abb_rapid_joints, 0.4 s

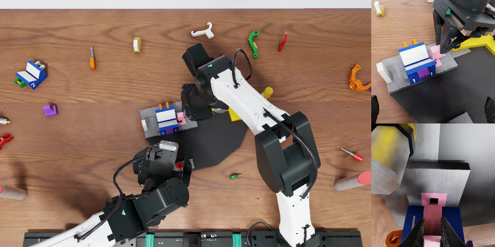R joints 30 125 99 -58 -21 107, 358 20 65, -8 36 -93, -97 -24 0, 15. L joints -62 57 26 -12 -42 -33, 223 68 147, 85 -17 -50, -20 -98 0, 92. Camera 41 24 908, 32 0 -95, 0 -100 0
T_ROB_R: MoveAbsJ [29.7,125.3,99.3,-57.6,-21.1,106.7], vmax, fine, tool0;
T_ROB_R: g_MoveTo 14.6;
T_ROB_L: MoveAbsJ [-62.4,57.3,26.3,-12.1,-42.0,-32.8], vmax, fine, tool0;
T_ROB_L: g_MoveTo 92.3;

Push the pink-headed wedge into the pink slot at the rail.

T_ROB_R: MoveAbsJ [29.8,125.2,98.8,-57.1,-21.0,107.3], vmax, fine, tool0;
T_ROB_R: g_MoveTo 0.0;
T_ROB_L: g_MoveTo 93.0;
